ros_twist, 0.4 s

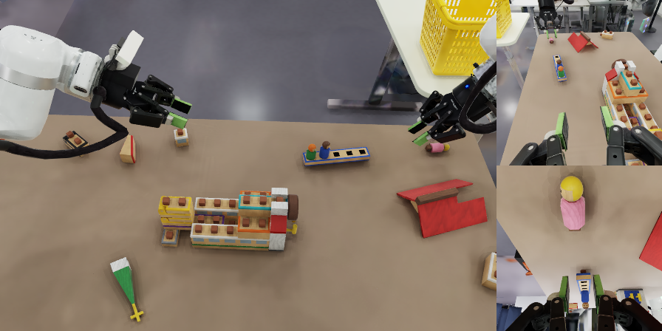R 688 -403 70, -9 60 -80, -99 -14 0, 34. L 603 127 196, -7 -91 -40, -99 1 16, 44. Camera 12 -32 778, 62 3 -78, 4 -100 0

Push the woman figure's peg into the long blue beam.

right_twist: {linear: {x: 0.020, y: -0.115, z: -0.001}, angular: {x: -0.14, y: -0.02, z: -0.01}}
right_gripper: {position: 0.034}
left_twist: {linear: {x: 0.000, y: 0.000, z: 0.000}, angular: {x: 0.00, y: 0.00, z: 0.00}}
left_gripper: {position: 0.044}
